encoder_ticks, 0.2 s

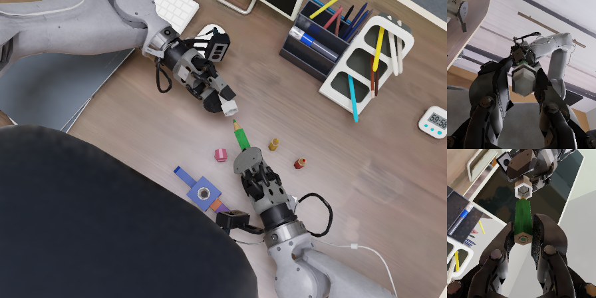R joints -5 -38 -45 -122 -159 7 43, 326 -16 211, 57 81 -16, -41 44 80, 19. L joints 20 -52 12 -60 -88 -15 -74, 397 80 193, -15 -99 -8, 40 -14 91, 23. Camera 194 -44 967, 15 9 -98, 54 -84 0
1996,1612,1532,654,240,2125,2535,19,2281,1461,2184,1369,1048,1882,1210,23

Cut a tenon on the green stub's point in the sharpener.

2085,1656,1471,622,233,2114,2460,0,2266,1446,2190,1406,1094,1846,1199,0
